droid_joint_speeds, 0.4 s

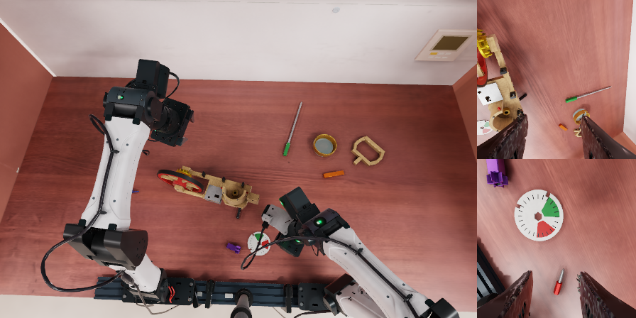R joints 33 70 41 -52 -12 -26, 153 -101 90, -1 26 -96, 87 -47 -14, 38. L joints -6 105 115 -81 13 -76, 396 170 277, 30 -26 -92, 87 -33 37, 43. Camera 47 17 934, 38 2 -93, 4 -100 -1

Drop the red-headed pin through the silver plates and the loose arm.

[0.15, -0.10, -0.08, -0.21, 0.26, 0.25, 0.57, 0.00, 0.00, 0.00, 0.00, 0.00, 0.00, 0.53]
